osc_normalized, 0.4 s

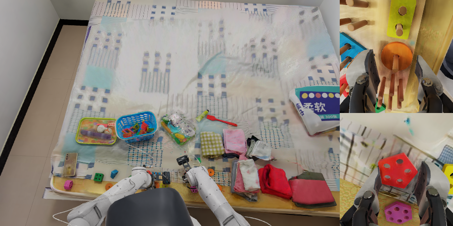R 377 -178 13, 26 10 -96, 35 -94 0, 48. L 321 26 35, 2 -29 -96, -100 -3 -1, 51. Camera 55 -38 1428, 47 -3 -88, -6 -100 0

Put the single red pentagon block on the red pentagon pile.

[0.000, 0.000, 0.000, 0.000, 0.000, 0.000, 0.35, -0.001, 0.001, 0.083, 0.000, 0.000, 0.000, 0.21]
